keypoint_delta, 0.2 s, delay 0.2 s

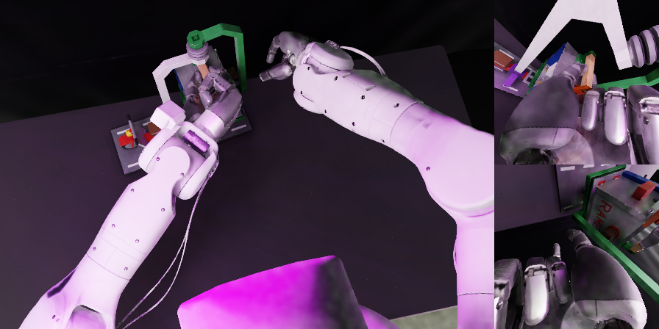R 44 933 505, -45 89 2, -38 -17 -91, 31, tips -50 -74 201, -47 -113 199, -28 -77 98, -6 -78 91, 12 -85 82. L -80 835 442, -33 15 93, 93 -12 35, 14, tips -43 86 193, -44 108 193, -26 79 99, -6 81 93, 13 87 83. Camera 1059, 0 96 30, 100 0 0

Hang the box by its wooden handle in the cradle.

R500500500498500496502501504t500500500i500500500 L500501500511498504489501496t498496502i499503501
